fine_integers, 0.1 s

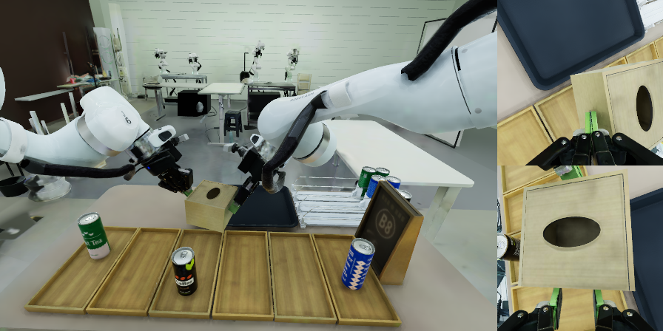R 452 19 160, -11 52 -85, 94 -22 -26, 37. L 484 157 171, 11 -53 -84, -33 -82 47, 1. Camera -85 -19 558, 90 1 -44, 2 -100 2
45150,1902,16037,-21065,-15520,-3126,3722,48447,15722,17082,25642,-3950,2617,82

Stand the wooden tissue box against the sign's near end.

42989,-1032,17588,-20833,-15480,-3271,3718,45298,10992,17976,25594,-3664,2608,30
